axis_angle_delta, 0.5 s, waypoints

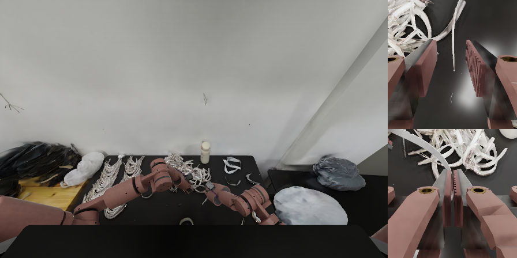R 390 -72 157, 55 25 -80, 61 -77 18, 2. L 395 12 157, 17 -36 -92, -90 -43 0, 27. Base. Camera 56 0 884, 75 0 -66, 0 -100 0

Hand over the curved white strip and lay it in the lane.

right position: -0.2 0.3 0.2; rotation: 0.74 0.48 0.47 0.3; gripper: 0.0
left position: 0.0 0.0 0.0; gripper: 2.8
base: 0.0 0.0 0.0
